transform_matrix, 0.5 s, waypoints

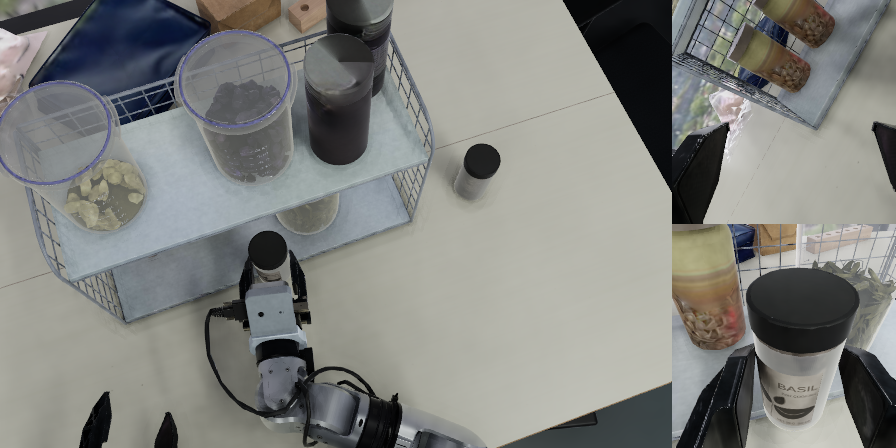R 370 6 84, 95 -20 -22, -21 -98 0, 43. L 245 189 116, 92 -31 -23, -36 -48 -80, 79. Camera 128 7 846, 32 -11 -94, -32 -95 0
right matrix: 0.218 -0.206 0.954 0.370 -0.044 -0.979 -0.201 0.006 0.975 0.002 -0.222 0.084; gripper: 0.043
left matrix: -0.139 -0.357 0.924 0.245 -0.819 -0.483 -0.310 0.189 0.557 -0.800 -0.225 0.116; gripper: 0.079

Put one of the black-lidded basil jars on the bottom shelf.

right matrix: 0.224 -0.329 0.917 0.414 -0.053 -0.944 -0.325 0.003 0.973 0.024 -0.229 0.066; gripper: 0.031
left matrix: -0.141 -0.359 0.923 0.245 -0.819 -0.481 -0.313 0.188 0.556 -0.800 -0.226 0.116; gripper: 0.080
